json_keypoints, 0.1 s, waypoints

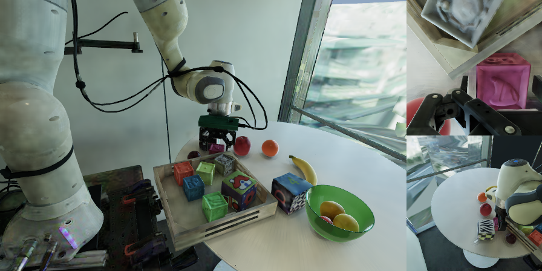R 496 163 37, -2 -2 -100, -84 54 1, 78. Camera 188 -454 480, 33 82 -48, 93 -36 2
{"arm": {"points": [498.7, 166.2, 156.6, 537.1, 136.8, 36.4, 455.0, 189.9, 36.9]}}

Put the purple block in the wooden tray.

{"arm": {"points": [502.1, 166.9, 153.3, 542.7, 139.7, 33.3, 460.8, 193.6, 33.4]}}
